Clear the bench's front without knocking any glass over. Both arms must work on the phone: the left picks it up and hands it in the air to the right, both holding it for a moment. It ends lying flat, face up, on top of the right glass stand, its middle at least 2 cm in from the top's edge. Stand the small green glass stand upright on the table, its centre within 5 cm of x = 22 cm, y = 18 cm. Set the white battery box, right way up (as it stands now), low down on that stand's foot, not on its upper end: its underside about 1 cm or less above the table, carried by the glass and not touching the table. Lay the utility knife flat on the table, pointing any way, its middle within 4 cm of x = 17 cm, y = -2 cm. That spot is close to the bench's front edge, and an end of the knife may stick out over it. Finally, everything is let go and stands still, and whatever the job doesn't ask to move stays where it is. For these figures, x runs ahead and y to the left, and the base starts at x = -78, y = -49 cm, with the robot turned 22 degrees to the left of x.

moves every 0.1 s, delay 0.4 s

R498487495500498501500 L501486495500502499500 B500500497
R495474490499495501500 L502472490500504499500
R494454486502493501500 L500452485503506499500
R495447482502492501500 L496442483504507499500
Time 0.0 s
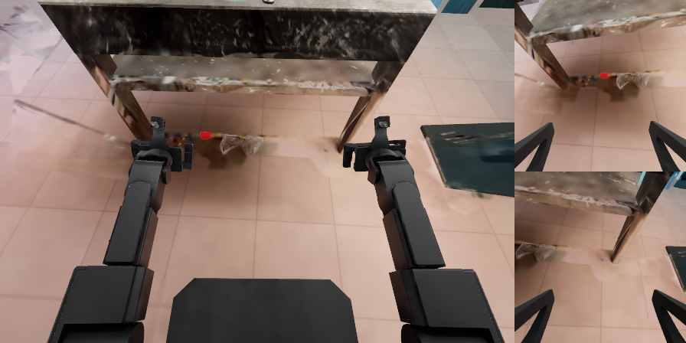C560 R579630348511553584599484497099e583607230 L440633349490554584599515502099e434608231

R495443480502492502500 L495437482505507499500
R496441481503493501500 L498436482505507499500
R497441481503493501500 L498437481505507499500
R495443480503492502500 L498438481505507499500
R497442481503492501500 L498439480504507499500
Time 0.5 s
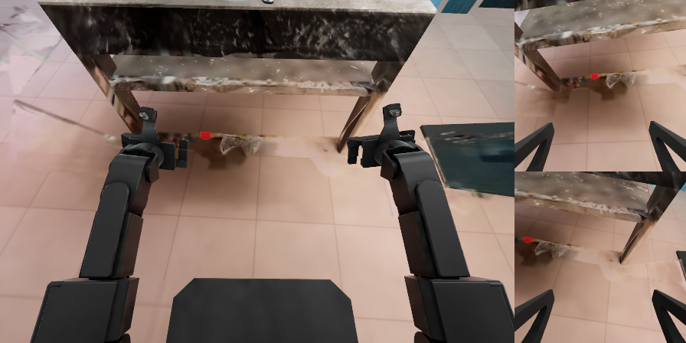C560 R574616343500555583599489508099e587606228 L443618343502555583599510492099e430607227

R496441482503493500500 L499439480504507499500
R496437485505493500500 L499437482505507500500
R494437484505492502500 L499434483506507499500
R497439483504493501500 L499435483506507499500
R497440483504493500500e532478524 L499437482505507500500
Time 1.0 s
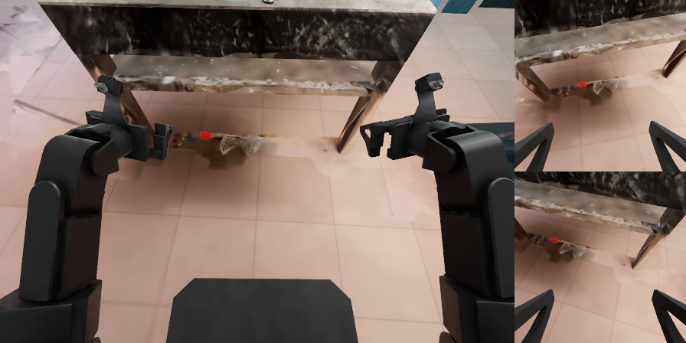C560 R570591333484556581597494523099e595602227 L445593333517553583597503478099e421603225

R495439483504493501500e537471527 L500438482505506500500e462474522
R494443481503492498500 L500438482506506500500e457467522
R489444482504491500500 L501451483504507502500
R489445482504491502500e536457529 L503460487504505501500
R496461487504495499500e540457515 L501477493503502500500e474476505
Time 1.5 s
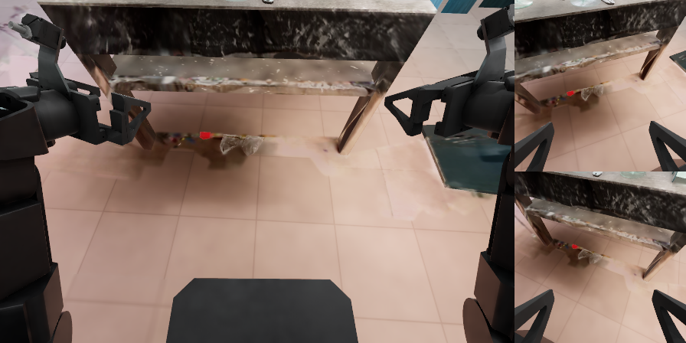C560 R566564325470553579593500536099e605595237 L446565324532549581593498464099e410597232

R502480491503498494500 L498488497503500501500e470474495
R495493494 L499502496498501505500
R494494495500498500500e515481501 L503504497
R495491496501498500500e520475499 L504502497e484484495
R500495494500498496500 L503501498e481480493
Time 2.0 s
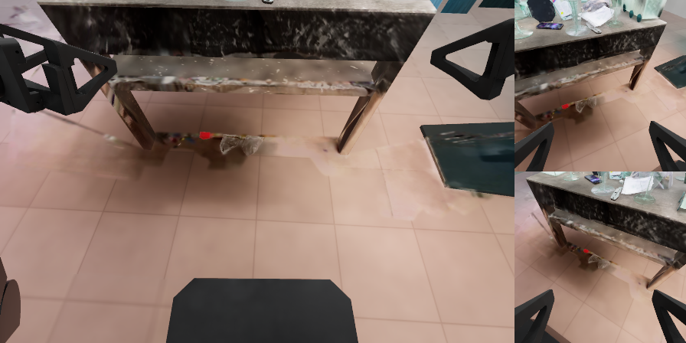C560 R564541318460550577589499546099e622578249 L446546319539543582591498458099e397586239

R498492496 L500504496499500503500
R497495497e514481497
R497497497e514482496 Le490489496
R502502496499500496500 Le490488497
R498500498 L500502499
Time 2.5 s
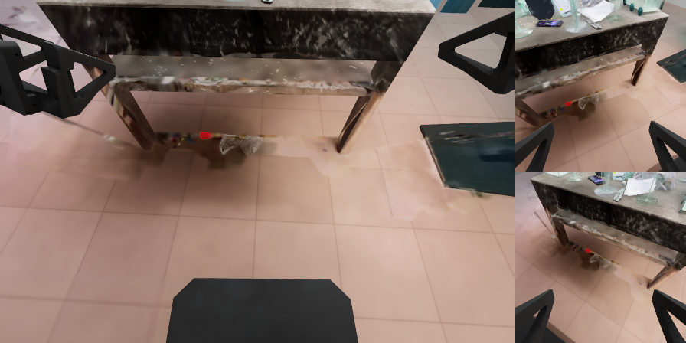C560 R563538316459550576588500548099e628570249 L446546318538545581590500457099e389579237

R497500498
R497500498
R498500499
R498500499
hold
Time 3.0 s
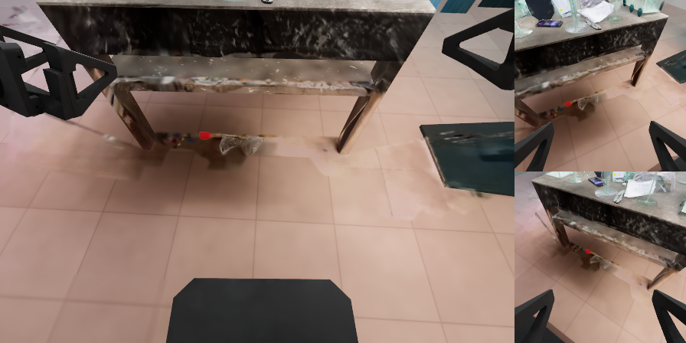C560 R563537316458550576588500548099e632565248 L446547318538545581590500457099e387576236

hold
hold
hold
B505501500
B510503500
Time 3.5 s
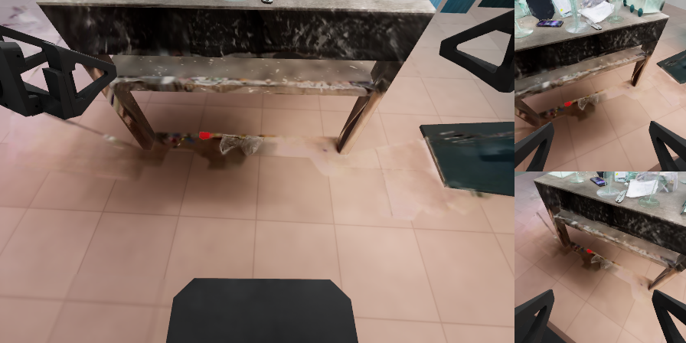C560 R562537316457550576587500549099e631565249 L446547318538545581591500458099e386576236

B515504499
B519505499
B520506499
B521506500
B520506500
B520506500
B520506499
B520506499
